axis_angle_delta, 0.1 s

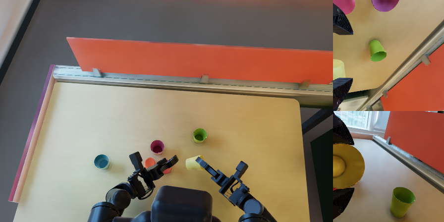R 348 -118 194, 66 63 -41, -7 -49 -87, 76. L 346 30 206, 65 -58 -48, 2 -62 78, 76. Camera 16 43 1495, 41 2 -91, 7 -100 1

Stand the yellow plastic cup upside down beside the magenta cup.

right position: 1.0 0.3 0.6; rotation: 0.96 0.16 -0.22 9.4; gripper: 6.2
left position: 0.3 -1.1 0.4; rotation: -0.95 0.21 0.22 10.1; gripper: 7.7
